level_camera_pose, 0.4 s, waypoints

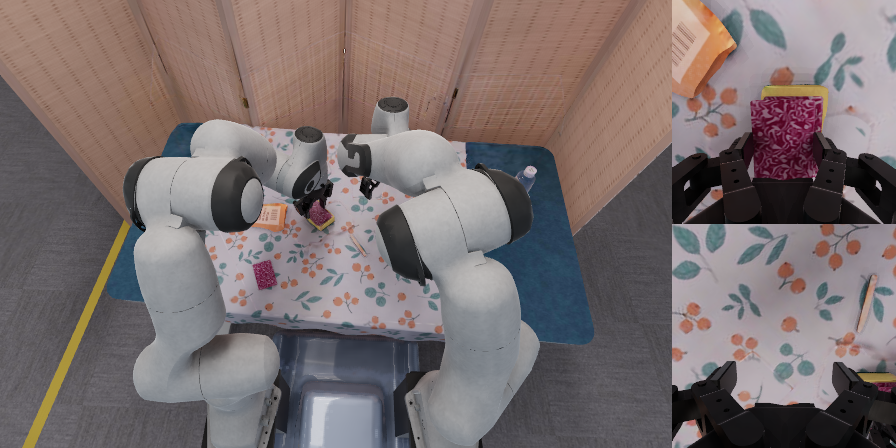R 129 969 698, 0 100 0, -76 0 -65, 85. L -68 1046 674, 0 100 -2, 77 2 64, 52. Camera 1105, 0 86 51, 100 0 0
R532742424500600500424500435085 L483762418500600498577502564052

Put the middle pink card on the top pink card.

R532742424499600500423499436085 L484764420500600500577500564050
